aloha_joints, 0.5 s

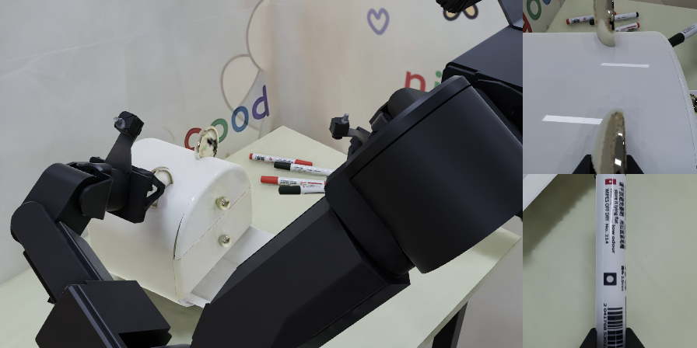R joints -3 26 4 -104 -40 42 76, 352 -190 126, 32 45 -83, 81 -59 -1, 14. L joints 34 -28 -19 75 62 -67 -60, 469 142 241, 17 -85 -50, -98 -20 1, 17. Camera -187 604 814, 56 -59 -57, -73 -69 0
[0.598, -0.495, -0.337, 1.302, 1.087, -1.167, -1.040, 0.17, -0.057, 0.448, 0.078, -1.816, -0.703, 0.728, 1.321, 0.14]

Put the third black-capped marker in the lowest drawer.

[0.598, -0.495, -0.337, 1.302, 1.087, -1.167, -1.040, 0.06, -0.158, 0.451, 0.343, -1.862, -0.690, 0.662, 1.362, 0.00]
